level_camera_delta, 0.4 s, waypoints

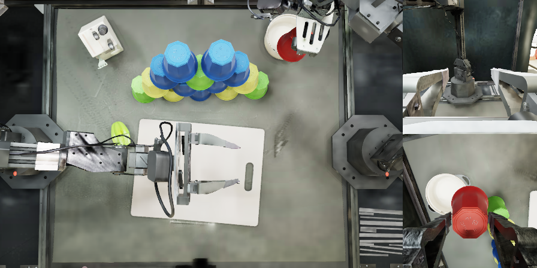R 227 655 254, 2 100 -2, -21 -1 -98, 51. L 63 556 -25, 99 -11 -4, -4 0 -100, 54. Camera 850, 1 100 5, 100 -1 0

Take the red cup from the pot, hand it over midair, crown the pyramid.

R451405367503553502484 L500500500500500500501
